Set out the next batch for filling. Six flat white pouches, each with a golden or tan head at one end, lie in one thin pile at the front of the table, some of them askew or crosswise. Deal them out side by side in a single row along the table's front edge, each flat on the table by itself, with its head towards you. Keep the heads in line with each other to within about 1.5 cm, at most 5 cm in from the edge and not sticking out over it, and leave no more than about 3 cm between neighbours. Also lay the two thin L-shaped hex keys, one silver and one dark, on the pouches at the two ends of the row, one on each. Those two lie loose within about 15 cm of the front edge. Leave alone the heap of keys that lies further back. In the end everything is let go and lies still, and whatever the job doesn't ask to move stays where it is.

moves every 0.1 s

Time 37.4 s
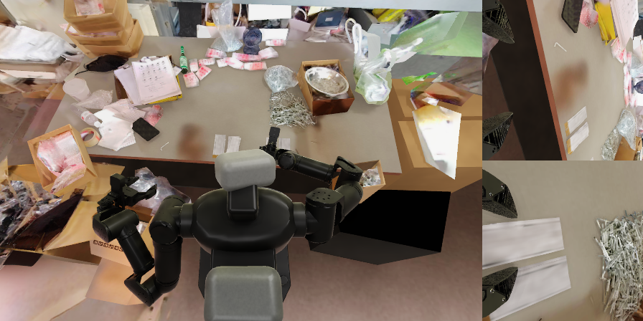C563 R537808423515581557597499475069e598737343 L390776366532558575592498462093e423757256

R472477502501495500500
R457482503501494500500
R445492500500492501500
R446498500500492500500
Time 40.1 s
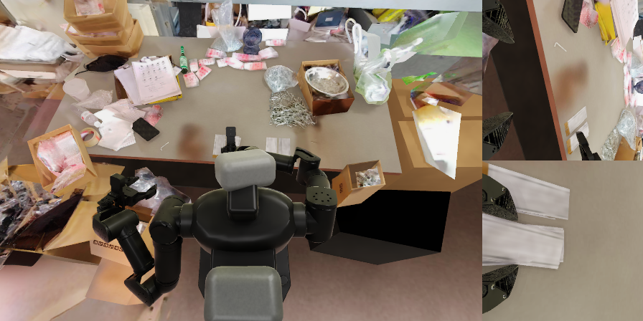C563 R483809425500581559600500501062e563741357 L390776366532558575592498462093e423757256

R500499500500500500494
R500499500500500500494
R500500500500500500494
R500500500500500500495
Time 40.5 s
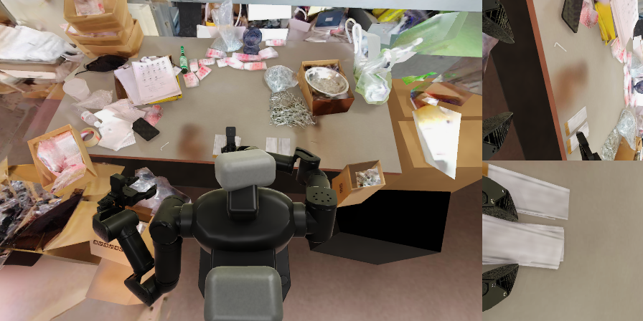C563 R483809425500581559600500501060e564741357 L390776366532558575592498462093e423757256

R500499500500500500507
R505492500
R511484500500499500500
R528484502500498500500
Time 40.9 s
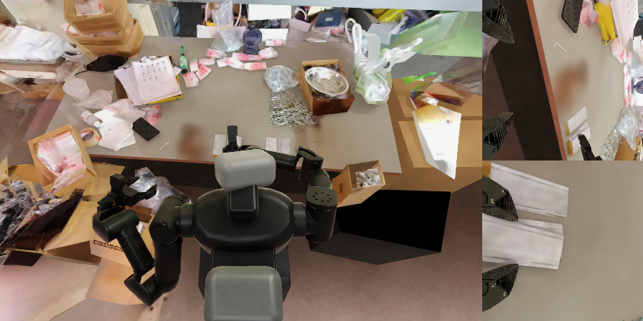C563 R487806424499581559600500502060e568740357 L390776366532558575592498462093e423757256

R542488502500497500500
R550495502500496500500
R549496501501496500500
R546498501501497499500
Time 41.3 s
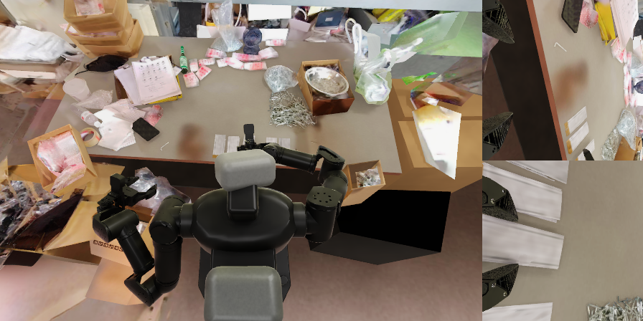C563 R506805425496581559600499508060e586735353 L390776366532558575592498462093e423757256

R541498500500497500500
R533497501
R528497502501498500500
R513498500
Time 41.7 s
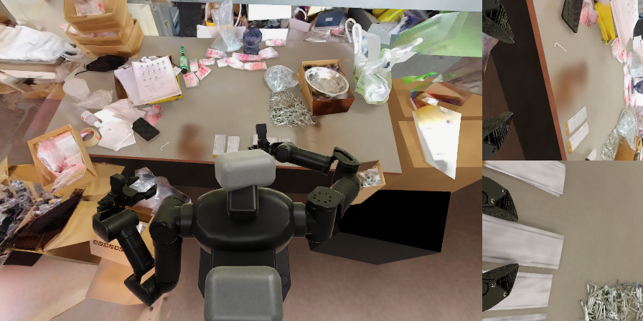C563 R518805425494581559599500511060e596732349 L390776366532558575592498462093e423757256

R505499500e502503496
R498498500e498504498
hold
hold
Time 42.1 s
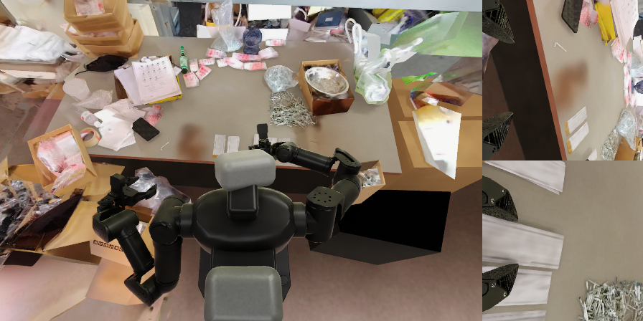C563 R519804425494581559599499511060e597732348 L390776366532558575592498462093e423757256

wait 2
R500507500
R499514500
R500516499
R500514498
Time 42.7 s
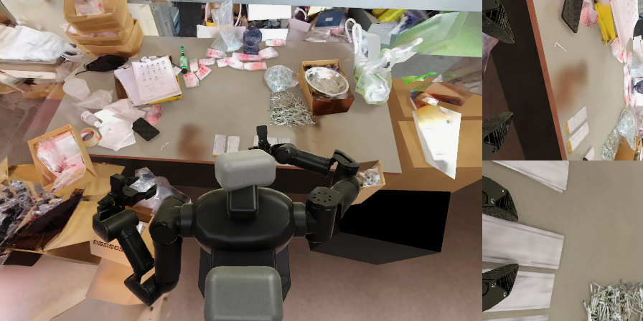C563 R518808426494580559599500511060e596734348 L390776366532558575592498462093e423757256

R500508499
R500504499
R500501500500500500514
R500501500500500500510
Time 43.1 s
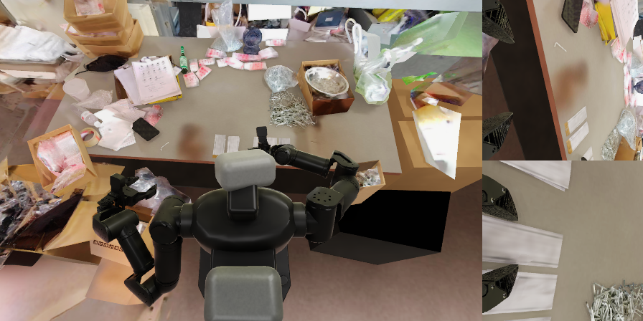C563 R518810425494581559599499511065e596734348 L390776366532558575592498462093e423757256

R500501500500500500507
hold
hold
hold
R495489500500502500500
